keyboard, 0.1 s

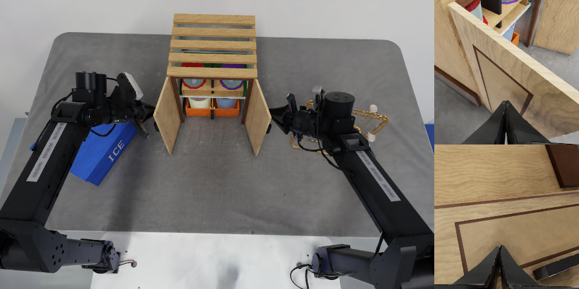R 145 645 378, -72 43 54, 34 90 -25, 0. L -163 644 381, 65 64 41, 54 -2 -84, 0. Camera 855, 1 92 40, 100 -1 0

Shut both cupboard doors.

R> a12 s1 e1 L> d11 q1
